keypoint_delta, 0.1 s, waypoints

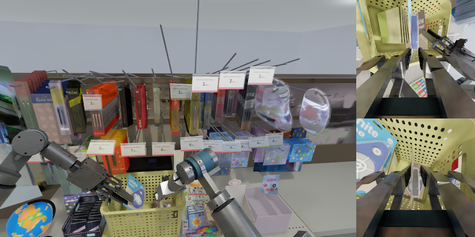R -58 568 563, -23 80 56, 93 0 38, 23. L -180 498 480, 61 77 16, 77 -63 10, 18. Base. Camera 745, 1 34 94, 100 -2 0

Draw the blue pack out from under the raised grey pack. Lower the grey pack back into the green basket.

R499494501477502488527502508 L501499497485512501513489504 B500500500
